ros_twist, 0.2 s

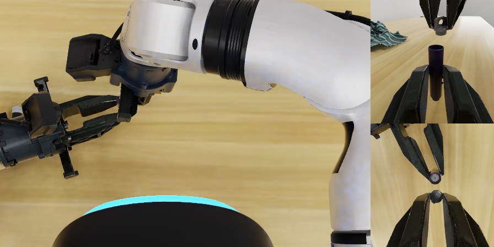R 260 48 115, 0 17 -99, 100 -7 -1, 12. L 256 69 70, 33 -95 1, -95 -33 1, 13. Camera 0 1 842, 30 -1 -95, 1 -100 1

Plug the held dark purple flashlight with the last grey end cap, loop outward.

right_twist: {linear: {x: -0.002, y: 0.003, z: -0.003}, angular: {x: 0.00, y: 0.00, z: 0.00}}
right_gripper: {position: 0.006}
left_twist: {linear: {x: 0.000, y: 0.000, z: 0.000}, angular: {x: 0.00, y: 0.00, z: 0.00}}
left_gripper: {position: 0.000}
